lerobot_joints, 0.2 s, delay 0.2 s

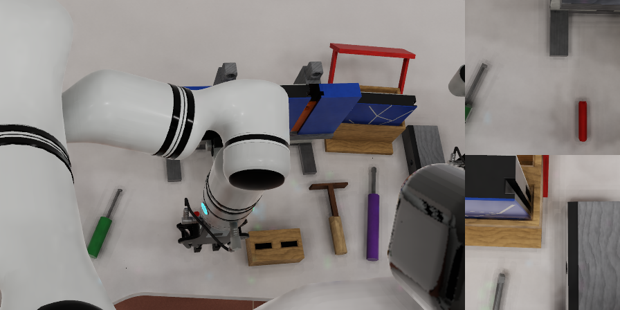R joints 42 70 24 82 78 -52 -138, 287 -299 30, 0 1 -100, -1 -100 -1, 61. L joints -64 -100 158 95 -60 -70 -98, 208 72 58, 0 0 -100, 4 -100 0, 18. Camera -2 201 860, 38 -20 -90, -8 -98 18
{"right_j1.pos": 42.0, "right_j2.pos": 70.4, "right_j3.pos": 24.2, "right_j4.pos": 82.3, "right_j5.pos": 77.6, "right_j6.pos": -51.6, "right_j7.pos": -138.1, "right_grip.pos": 99, "left_j1.pos": -64.1, "left_j2.pos": -100.3, "left_j3.pos": 158.2, "left_j4.pos": 94.8, "left_j5.pos": -59.8, "left_j6.pos": -70.4, "left_j7.pos": -98.0, "left_grip.pos": 30}

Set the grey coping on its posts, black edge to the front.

{"right_j1.pos": 41.6, "right_j2.pos": 72.1, "right_j3.pos": 23.8, "right_j4.pos": 80.3, "right_j5.pos": 77.1, "right_j6.pos": -50.8, "right_j7.pos": -139.0, "right_grip.pos": 17, "left_j1.pos": -64.1, "left_j2.pos": -100.3, "left_j3.pos": 158.2, "left_j4.pos": 94.8, "left_j5.pos": -59.8, "left_j6.pos": -70.4, "left_j7.pos": -98.0, "left_grip.pos": 29}
